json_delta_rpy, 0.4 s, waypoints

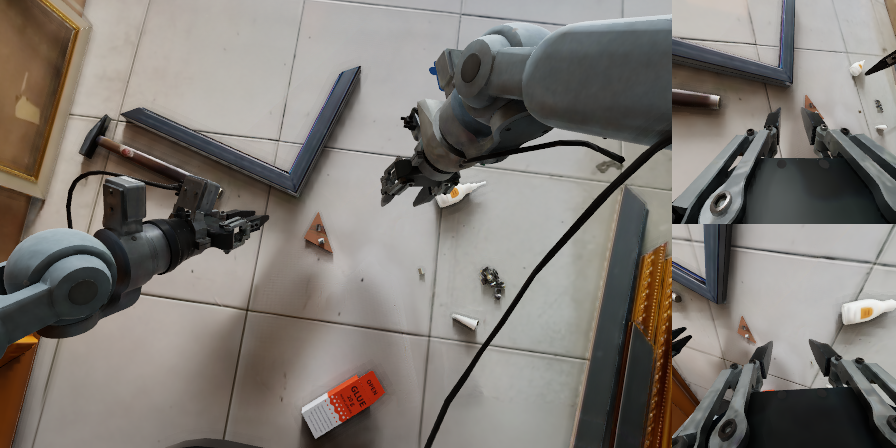R 436 -55 81, -21 21 -96, 23 -94 -26, 54. L 377 164 77, 47 -43 -77, -19 -90 38, 28. Camera 248 0 737, 20 6 -98, 17 -99 -2

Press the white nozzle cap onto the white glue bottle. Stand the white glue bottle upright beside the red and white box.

{"right": {"position": {"x": 20.8, "y": -35.8, "z": 1.2}, "rotation": {"roll": -2.4, "pitch": 5.1, "yaw": -24.8}, "grip": 0.54}, "left": {"position": {"x": -24.6, "y": -85.9, "z": 1.7}, "rotation": {"roll": 0.8, "pitch": -6.8, "yaw": -20.6}}}
